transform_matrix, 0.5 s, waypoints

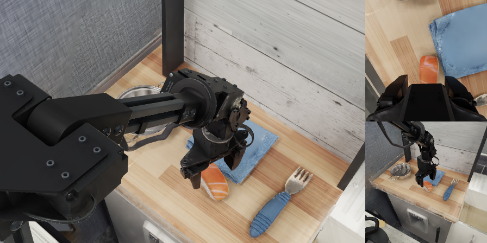R 280 0 50, -4 -1 -100, 94 -33 -3, 52. Camera 21 -163 608, 44 36 -82, 64 -77 0
matrix: 0.333 0.942 -0.036 0.280 0.943 -0.334 -0.010 0.000 -0.022 -0.030 -0.999 0.050; gripper: 0.052

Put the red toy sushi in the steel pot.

matrix: 0.326 0.945 -0.011 0.286 0.945 -0.326 -0.005 -0.001 -0.008 -0.008 -1.000 0.024
